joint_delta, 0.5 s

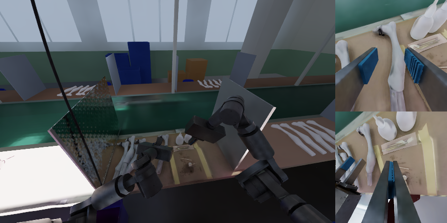R joints 163 -100 54 76 45 -112 -115, 447 -119 129, 24 32 -92, -9 -93 -35, 0. L joints -111 -111 159 -96 28 96 -50, 461 33 71, 72 -15 -68, -22 -97 -2, 43. Torso joints 139. Base. Camera 54 -1 585, 82 1 -57, 1 -100 1

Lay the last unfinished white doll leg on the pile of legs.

L495501506507492487498501 B500500500
